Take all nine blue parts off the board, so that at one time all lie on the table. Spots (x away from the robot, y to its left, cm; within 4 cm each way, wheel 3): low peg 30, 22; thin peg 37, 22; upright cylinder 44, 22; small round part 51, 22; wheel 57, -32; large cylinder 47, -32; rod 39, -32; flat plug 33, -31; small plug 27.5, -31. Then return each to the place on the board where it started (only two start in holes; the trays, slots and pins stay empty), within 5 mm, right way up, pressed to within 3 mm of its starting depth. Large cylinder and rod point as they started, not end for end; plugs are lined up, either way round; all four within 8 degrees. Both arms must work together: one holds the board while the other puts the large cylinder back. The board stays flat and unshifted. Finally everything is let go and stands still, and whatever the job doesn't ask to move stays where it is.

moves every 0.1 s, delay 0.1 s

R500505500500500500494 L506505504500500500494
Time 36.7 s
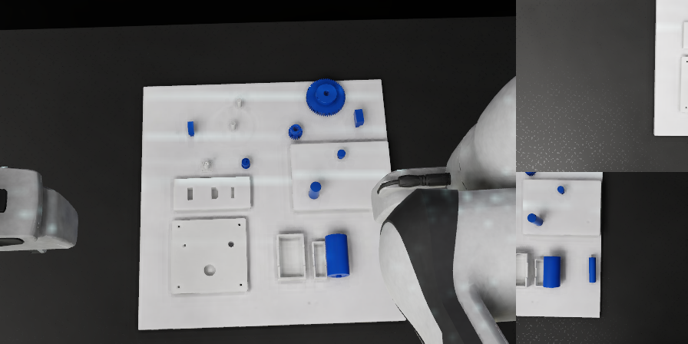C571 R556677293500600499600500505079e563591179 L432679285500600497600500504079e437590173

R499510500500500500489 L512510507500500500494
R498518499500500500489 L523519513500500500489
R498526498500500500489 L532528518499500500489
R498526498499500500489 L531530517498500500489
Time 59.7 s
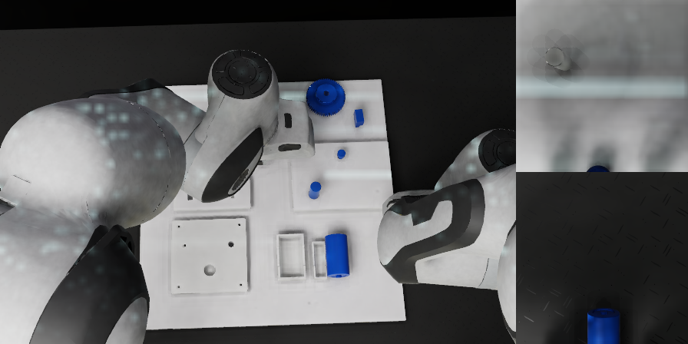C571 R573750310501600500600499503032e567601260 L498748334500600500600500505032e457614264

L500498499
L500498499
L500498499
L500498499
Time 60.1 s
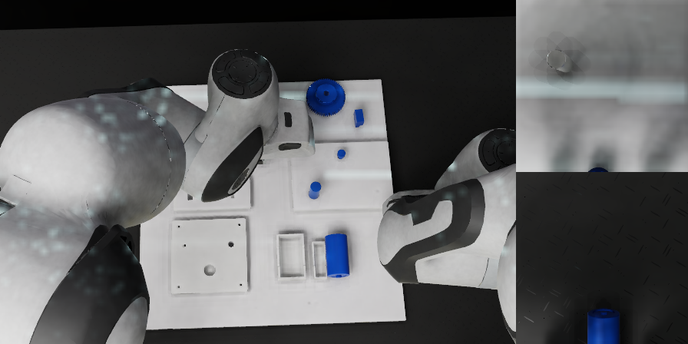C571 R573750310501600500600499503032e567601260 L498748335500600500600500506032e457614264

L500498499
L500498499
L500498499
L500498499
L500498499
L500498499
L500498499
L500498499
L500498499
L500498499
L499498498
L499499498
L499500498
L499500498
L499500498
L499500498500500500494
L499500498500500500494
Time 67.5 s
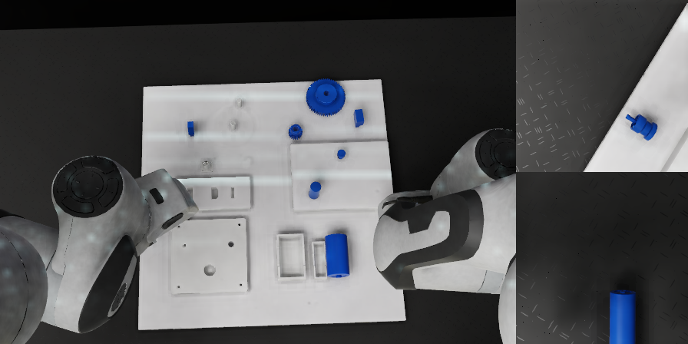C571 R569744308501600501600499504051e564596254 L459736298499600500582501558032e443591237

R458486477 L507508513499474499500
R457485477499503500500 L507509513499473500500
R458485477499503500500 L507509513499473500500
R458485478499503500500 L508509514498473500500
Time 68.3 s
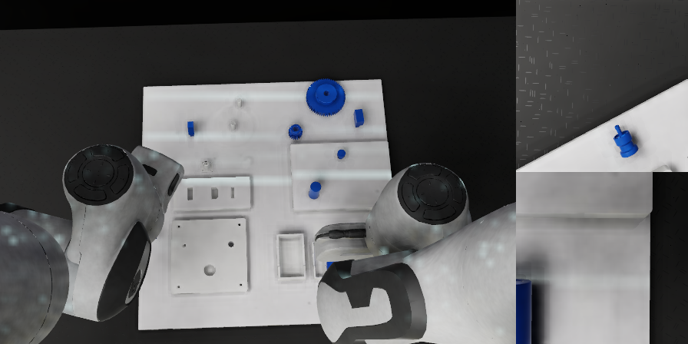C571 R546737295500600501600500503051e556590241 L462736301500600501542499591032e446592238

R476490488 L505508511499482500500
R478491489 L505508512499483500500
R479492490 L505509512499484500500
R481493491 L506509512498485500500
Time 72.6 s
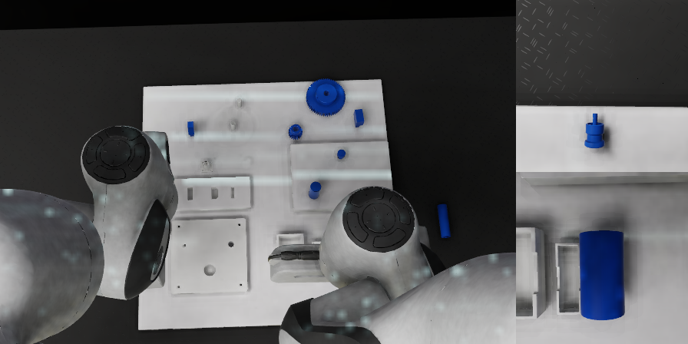C571 R532732287500600500600500501051e553587231 L466738307500600500496500600032e451595242

R501518521500499500500 L489522498499502501500
R502524524 L490526499
R503527524 L495528501501502501500
R504522518501497500500 L499524503
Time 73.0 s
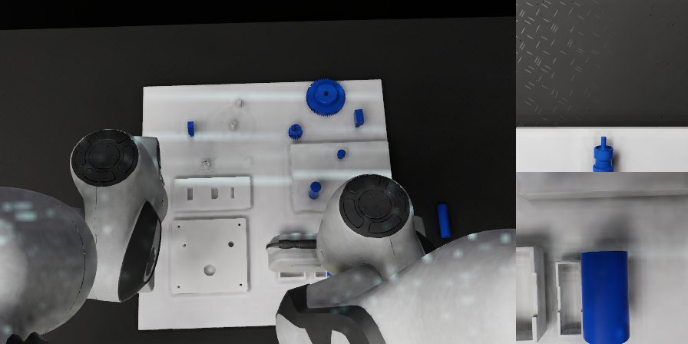C571 R531735292500600499600500499051e552589236 L462740305500600499497501600032e450595243

R504521514501497500500 L502522503
R503518510502496500500 L503520504
R503515509502496500500 L503517505
R503513507502496500500 L503516506
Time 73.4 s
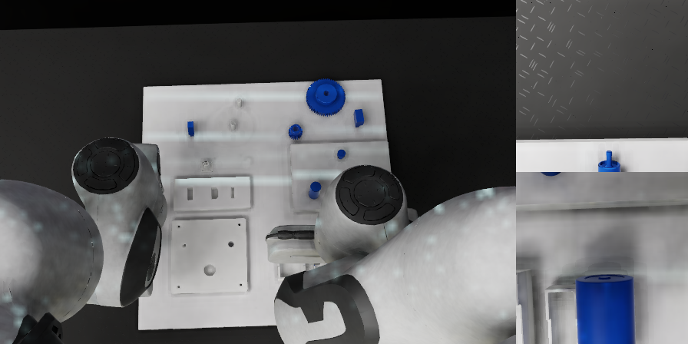C571 R531740295500600498600500499051e550592245 L462743304500600499499501600032e451597246

R503512506502496500500 L502516507
R503510505503496500500 L503515507
R503508505503496500500 L503514507
R502506504502496500500 L503514507
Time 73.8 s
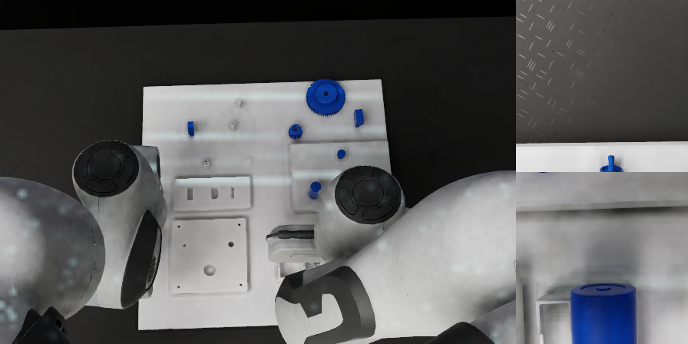C571 R531743296500600498600500499051e549594248 L462744304500600499499501600032e452598247

R501504504502496500500 L504514507
R501503504502496500500 L504514507
R501504503502496500500 L503514506
R501504503502496500500 L502513506
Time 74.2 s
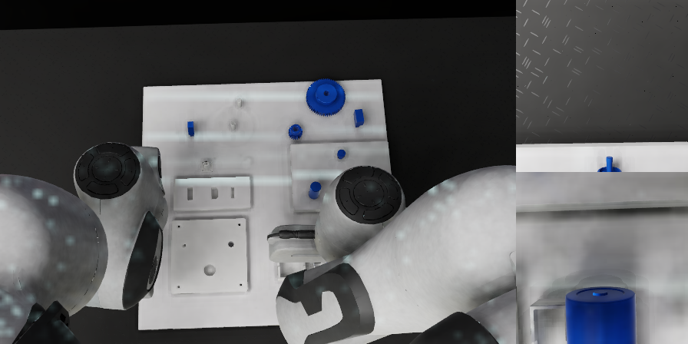C571 R532744296500600498600500500051e549595249 L462746304500600499499501600032e452599248

R501505502502497500500 L502511506
R501505502 L502510506
R501505502 L502509506
R501504502 L503508505
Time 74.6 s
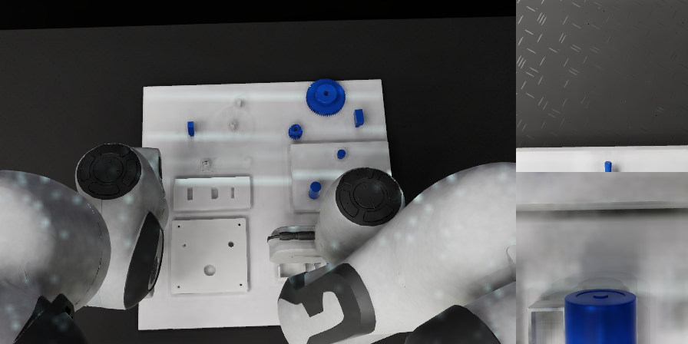C571 R532745296500600499600500501051e549595250 L462747305499600499499501600032e452599250

R500503502 L503508505
R500502502 L503508505
R500501502 L502507504
L501506503
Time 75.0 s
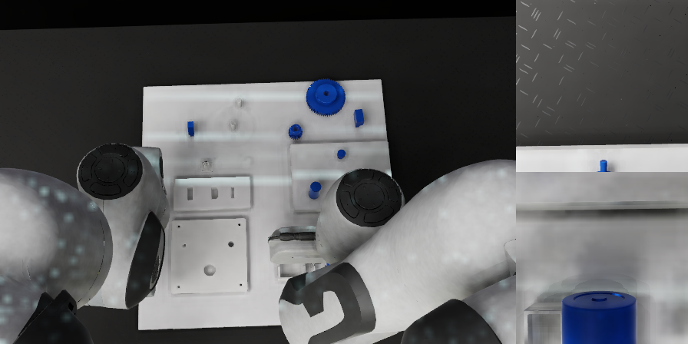C571 R532745296500600499600500502051e549596251 L462748305500600500499500600032e452600250

L500503502
hold
hold
L500498500
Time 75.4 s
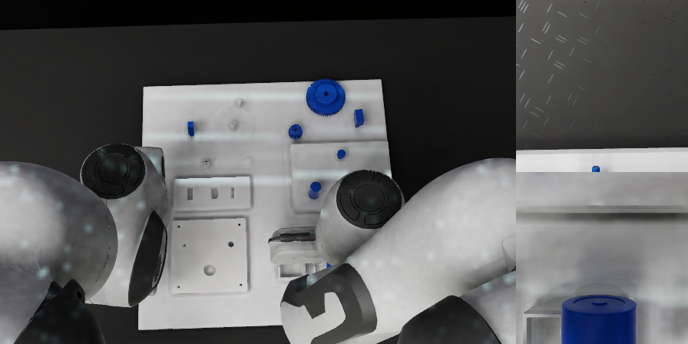C571 R532746297500600500600500503051e549596251 L462749306499600500499500600032e453601252

L500498500
L500498500
R500500500500501500494 L500496500500501500494
R500500500500501500494 L500495500500501500494
R500500500500501500489 L500496500500500500489
R500500500500501500489 L500496499500500500490
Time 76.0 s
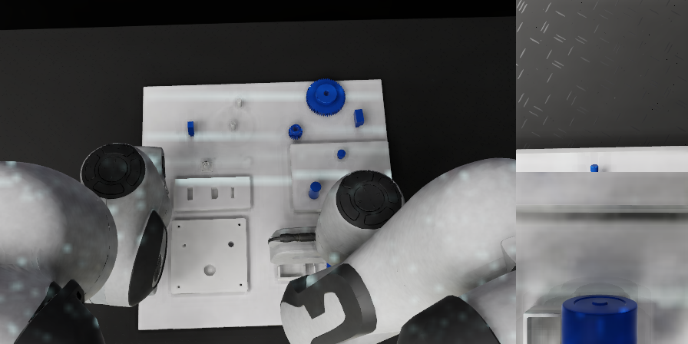C571 R532746297500600500600500503041e548596251 L463749306500600500499500600021e453601252

R499500500500500500494 L499496499499500500489
R499500500500500500489 L499496498499500500493
R499500500500500500494 L499496498499500500495
R500500500500500500494 L500496498499500500495
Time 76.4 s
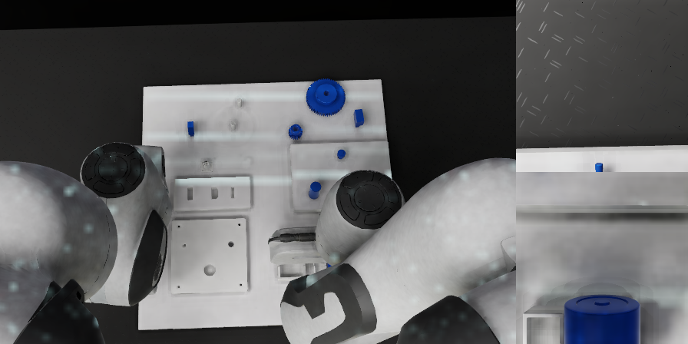C571 R532746297500600500600500503032e548596251 L463749306500600500499500600013e453601252

R500500500500501500494 L500496498499500500504
R500500500500501500504 L500496498
L500496498
L500496499
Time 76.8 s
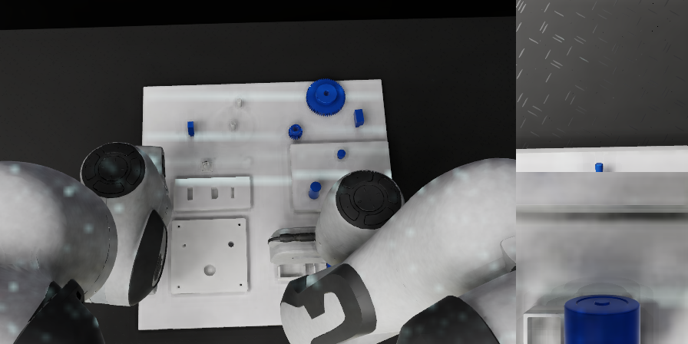C571 R532746296500600500600500503032e548596251 L463749306500600500499500600013e453601252

L500496499
L499496499
L499497500
L499498499
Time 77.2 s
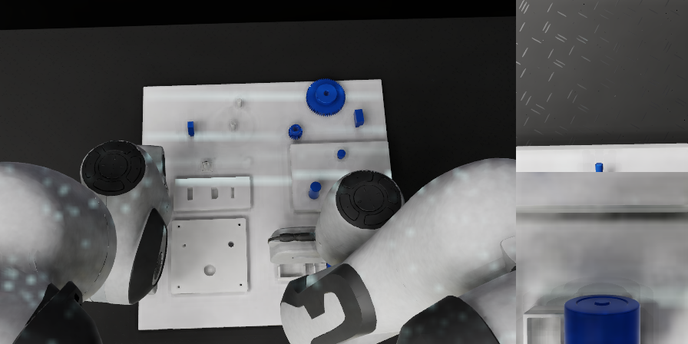C571 R532746296500600500600500502032e548596251 L463749306500600499499501600013e453601252

hold
L498500498
L499501498
L499501498
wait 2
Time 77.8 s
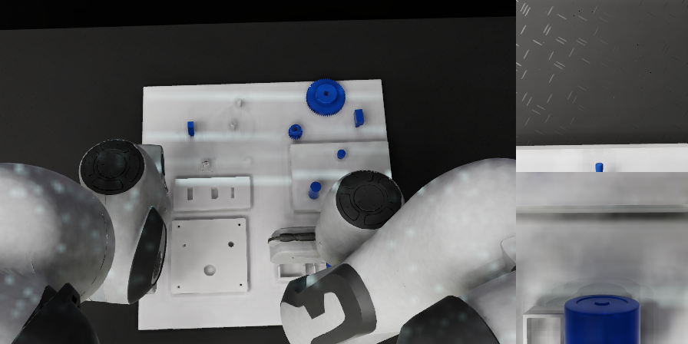C571 R532746297500600500600500502032e548596251 L462748306500600499499501600013e453601251

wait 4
R501492501
R503484502
R514480511 L500494501
R526476518 L500489501
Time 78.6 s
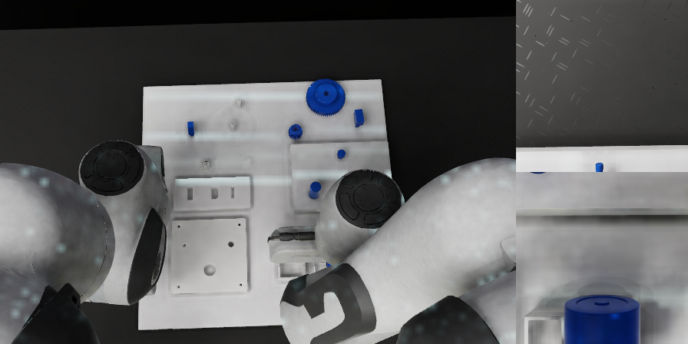C571 R532745297500600501600500502032e549596251 L462748306500600499499501600013e452601251

R528476517 L500489500
R535477520 L495487499
R537479520 L491487498
R539480522 L487486498499502500500
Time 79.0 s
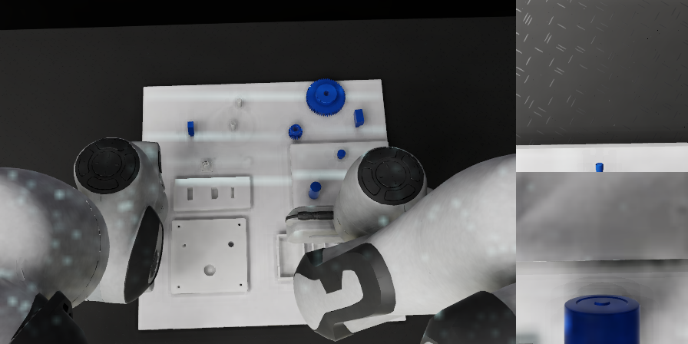C571 R539742304501600501600499501032e552595250 L462746307500600500498500600013e452599249

R541481524 L487489498499506500500
R541481525 L488491498499509500500
R541482526 L489494499499511501500
R529485517 L492497499499508501500
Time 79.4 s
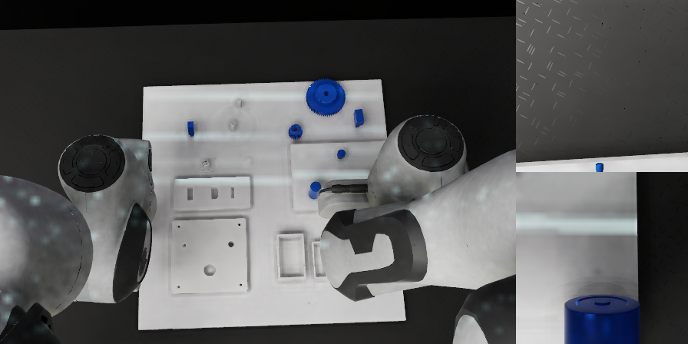C571 R550739312501600502600499501032e557595251 L458743307500600501504499600013e450597247

R529486517 L493498499498509501500
R531488518 L493498499498510500500
R536488522 L492498499498512500500
R529490517 L494498500499509500500
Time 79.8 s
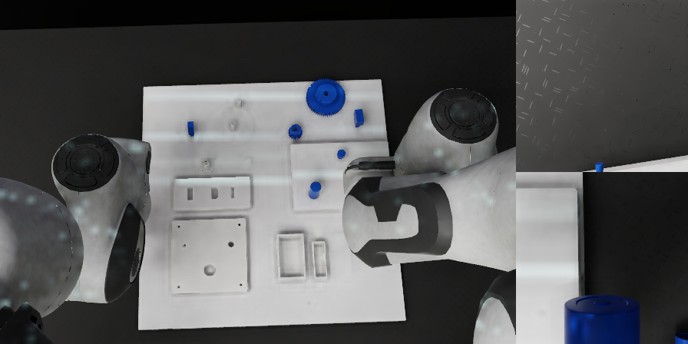C571 R559736319502600502600498501032e560595251 L456742306500600501514499599013e449597246

R531497519 L495498499499510500500
R531503521498498502500 L495497499499513500500
R527506519498498502500 L497498499499512500500
R522514516498499502500 L495497499499514500500
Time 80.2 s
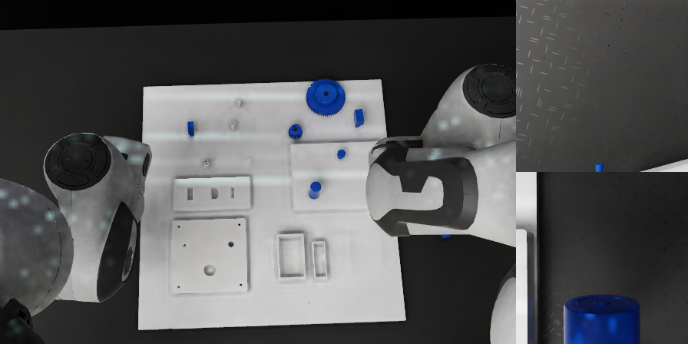C571 R568735325502600502600498502032e563596253 L454742307499600501525500597013e447596246

R517521512497499502500 L494497499499516500500
R509522507497499502500 L493497499499518500500
R505520504498499503500 L493497499499519500500
R503516503 L493497499499519500500
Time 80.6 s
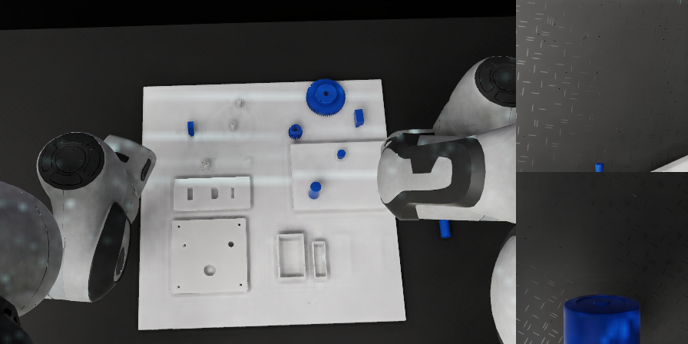C571 R572740328502600500600498501032e565599258 L452741307499600501540500592013e445596246

R503512503 L494497499499519500500
R502508503 L494497499499519500500
R502506503 L494497500498519500500
R502504503 L494497500498519500500
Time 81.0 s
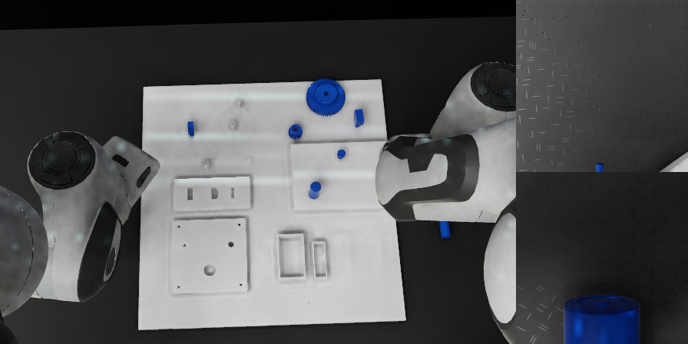C571 R572745328502600499600498502032e565602262 L450741307499600501557500582013e443596246

R502502502 L493498500499519500500
R502501502 L493498500499520500500
R502500502 L493498500499520500500
R502500502 L493498499499520500500
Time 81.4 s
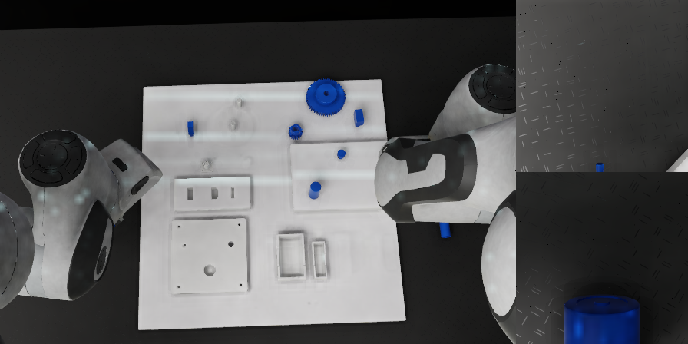C571 R572746328502600499600498502032e565603263 L448741307499600501572500569013e441595246

R502500503 L493498499499519500500
R502500503 L493499499499519500500
R502500503 L493499499499519500500
R502499502 L492501500499520500500
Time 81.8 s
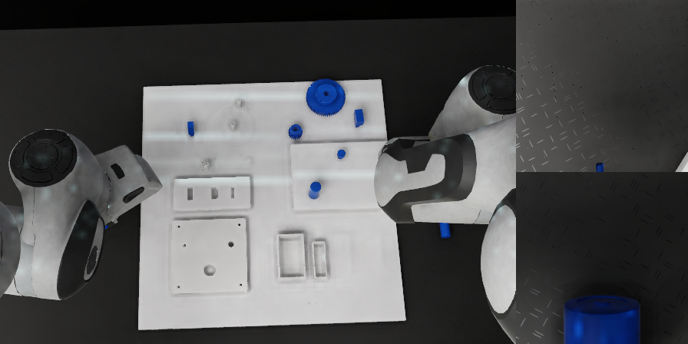C571 R572747329502600499600498502032e565604264 L446741307500600501584500554013e439595246

R502499502 L492502500499520500500
R502499502 L494502500499514500500
R502499502 L496504500499512500500
R501500502 L498507500499512500500
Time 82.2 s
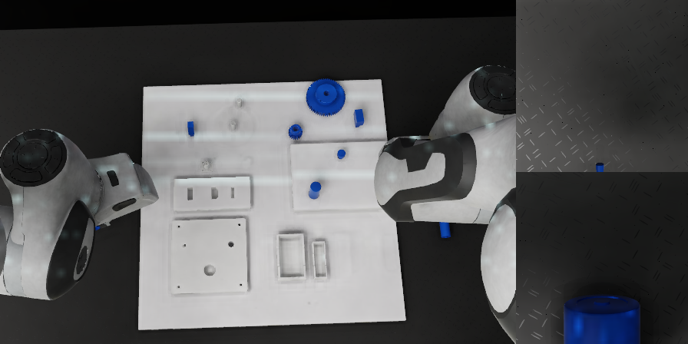C571 R572747329501600500600499502032e566604264 L443741307500600501593500538013e437595246

L499509500499512500500
L500509500499508500500
L501508500499505500500
L501508501
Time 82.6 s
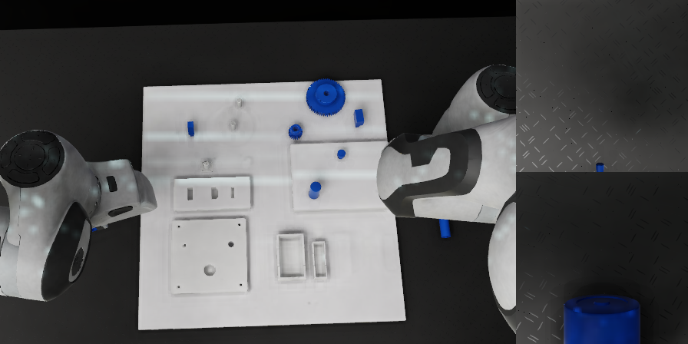C571 R573747329500600500600500502032e567604264 L442741307499600500596501528013e436595246

L501508501
L501508502
L501508502
L501508502
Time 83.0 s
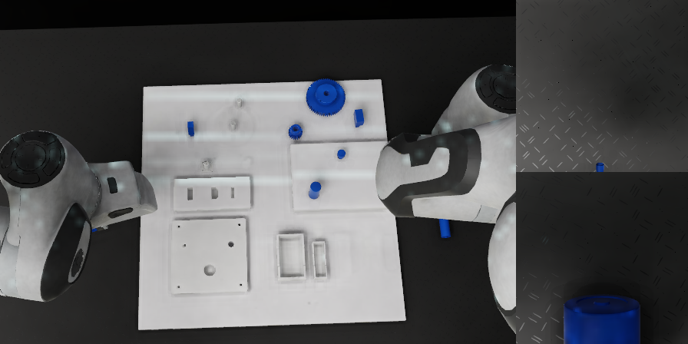C571 R573747329500600500600500502032e567604264 L442741307499600500596501527013e436595246

L501507502
L501505504
L502503505
L502501505
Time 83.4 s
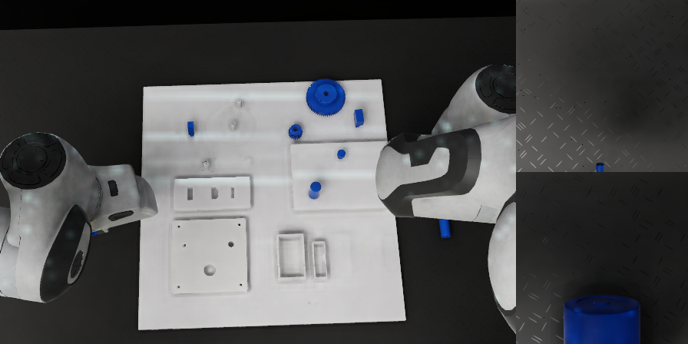C571 R573747329500600500600500502032e567604264 L442743306499600499597501526013e436596248

L501500503
hold
hold
hold
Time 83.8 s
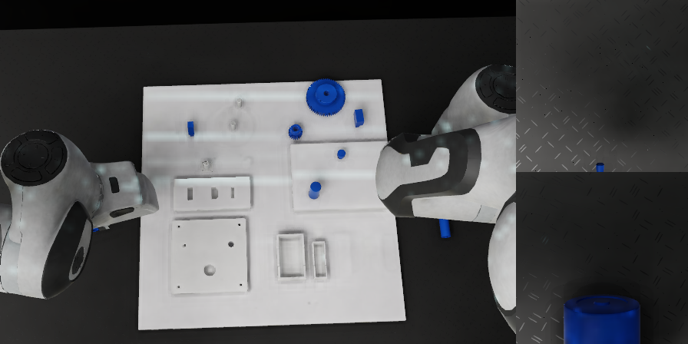C571 R573747329500600500600500502032e567604264 L443743307500600499597501526013e436597249

hold
R501500499500500499519 L500503499
R501500499500500499519 L500508499
R501500499500500499515 L500511499
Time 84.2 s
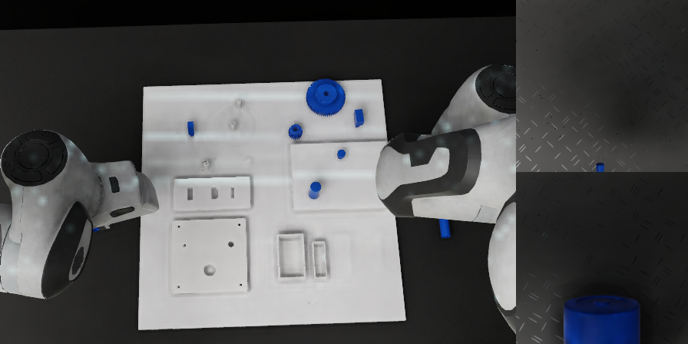C571 R573747329500600500600500502043e567604264 L443743307500600500596500527013e436597249

R500500499 L500514498
L499512499
L499510500
L498508502
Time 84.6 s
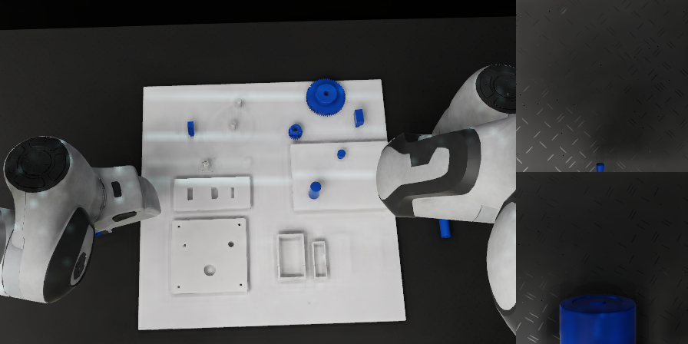C571 R573747329500600500600500502051e567604264 L443746307500600500596500527013e435599251

L499507502
L499506502
L499505502
L499505502
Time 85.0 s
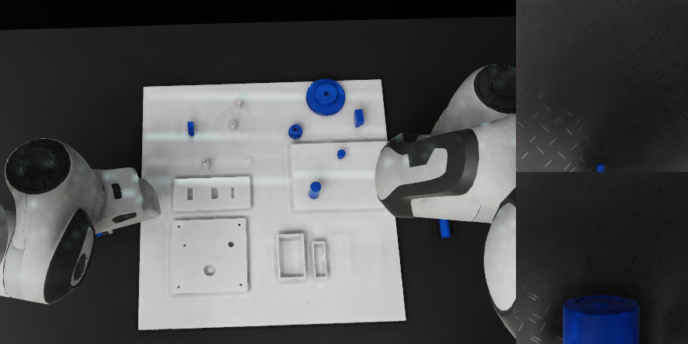C571 R573747329500600500600500503051e566604264 L443748307500600500596500527013e435600253

L499504502
L500503501
L500503501
L500503501
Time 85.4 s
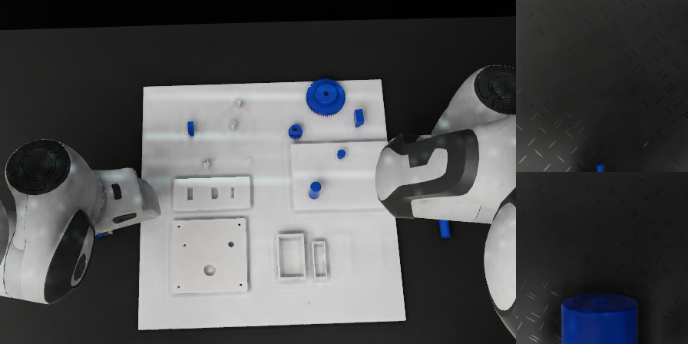C571 R573747329500600500600500502051e566604264 L443749307500600499596500527013e435600254

L500502501
L500502501
L500502502
L500502502
L500502502
L500502501
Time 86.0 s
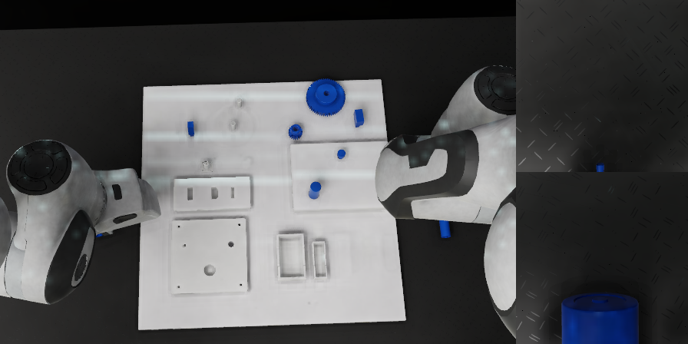C571 R573747329500600500600500502051e566604264 L443749307500600500596500527013e436601254

hold
hold
hold
hold
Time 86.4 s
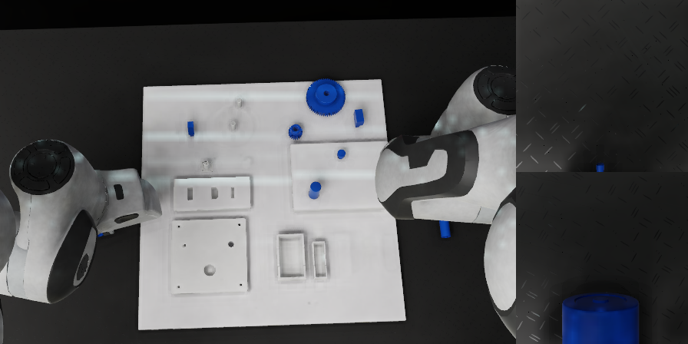C571 R573747329501600500600499502051e566604264 L443750307499600499596501526013e436601255

L500499500500499499519
L500499500500499499519
L500499500500499499515
hold
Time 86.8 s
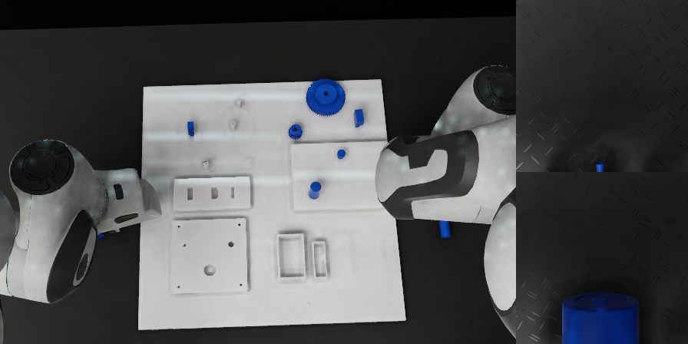C571 R573747329501600500600499502051e566604264 L443750307499600500596501527032e436601255

hold
hold
hold
hold
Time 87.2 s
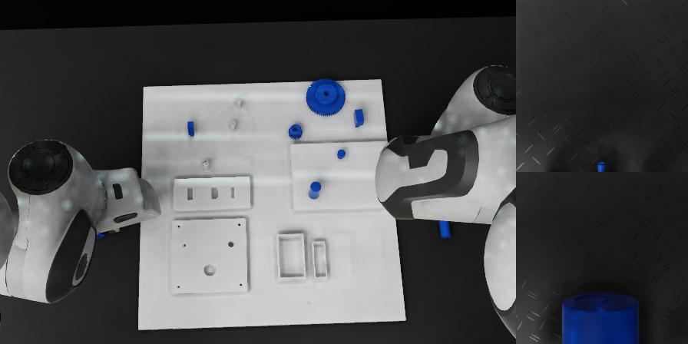C571 R573747329501600500600499502051e566604264 L442750307500600500596500527031e436601255

hold
hold
R500494500 L501492500
R500490500 L500484500
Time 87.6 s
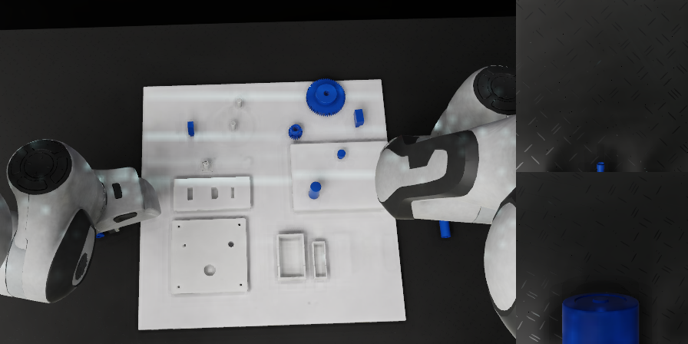C571 R573747329501600500600499502051e566604264 L443750307500600500596500528031e435601255

R498482502 L499479501494501499500
R495475503 L498475501488501498500
R487470507 L496475501481502496500
R478469509 L495477503478503495500
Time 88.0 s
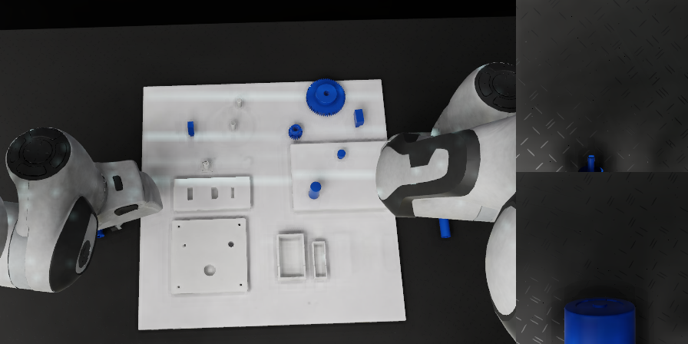C571 R573745330501600501600499502051e566603263 L444747308503600493596499529031e434600253

R467472514 L495481502477503495500
R460477518498498501500 L496485502476503495500
R457482522 L498488501476502494500
R457487524498498500500 L500492501476502494500
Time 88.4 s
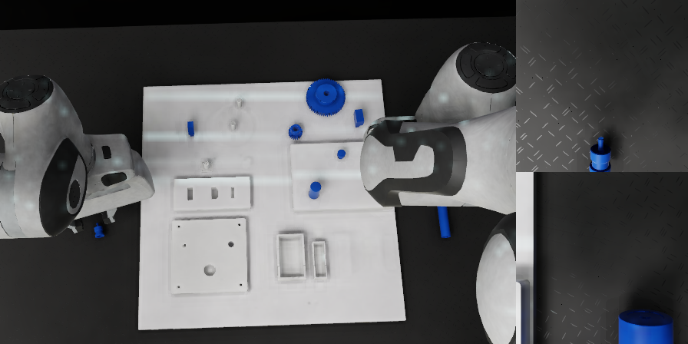C571 R564738334500600502600500503051e563600260 L442741308508595471596501529031e431599252

R470491518 L500498502482502495500
R474493517 L500501503482502495500
R477496515 L500501502482502494500
R480497515497499500500 L499500501483502495500
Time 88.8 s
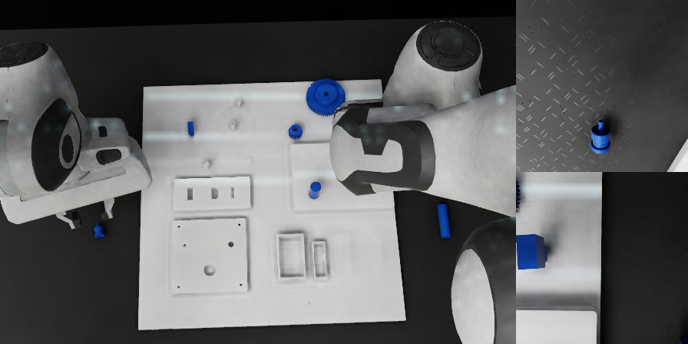C571 R554735339500600502600500504051e559600260 L442739308512588454596501528031e429602255

R480499514 L498498503483501495500
R482501514 L498497504484501495500
R484502513 L498496503485501495500
R486503511 L498497504487501496500
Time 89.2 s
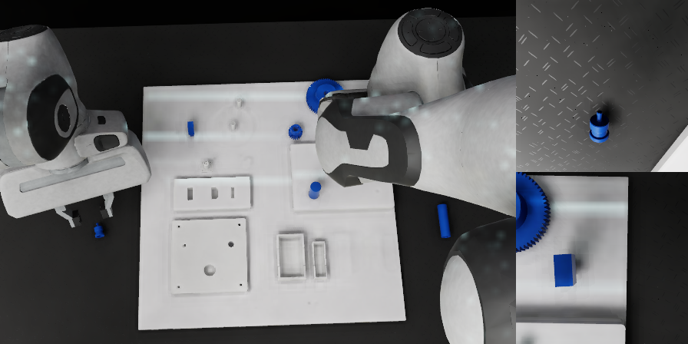C571 R549733341500600502600500505051e557600260 L443738309516580442596501528031e427606260

R489504509 L498498502490502497500
R489504509 L498499503492502497500
R489503509 L497499504493502498500
R488503509 L496499506494501498500
